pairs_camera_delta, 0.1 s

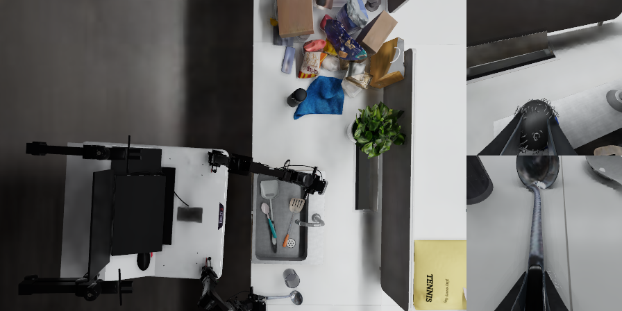R 156 762 1998, 76 -6 65, 6 100 2, 19. L 434 156 1855, 81 30 50, -35 94 1, 26. Camera 2000, 1 1 -100

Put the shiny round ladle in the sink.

R: position x=-6 y=+2 z=-42 rotation rx=+0.4 ry=-0.9 rz=+0.6 grip=-19 | L: rotation rx=-0.1 ry=+0.0 rz=+0.0 grip=-26
